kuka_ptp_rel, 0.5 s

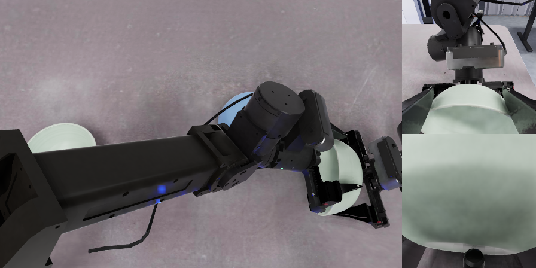R joints -9 119 66 -55 -52 -113, 307 -215 16, -9 80 -59, 100 8 -3, 89. L joints -51 124 85 13 31 16, 308 -210 130, 8 -92 -38, -100 -9 -1, 83. Camera 79 4 604, 49 3 -87, 5 -100 0

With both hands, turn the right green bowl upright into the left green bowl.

R: PTP_REL {A1 -0.32, A2 0.16, A3 0.18, A4 -0.17, A5 0.08, A6 -0.21}
R: GRIP(88.4)
L: PTP_REL {A1 -0.47, A2 1.56, A3 2.61, A4 -1.23, A5 -0.21, A6 0.13}
L: GRIP(81.8)
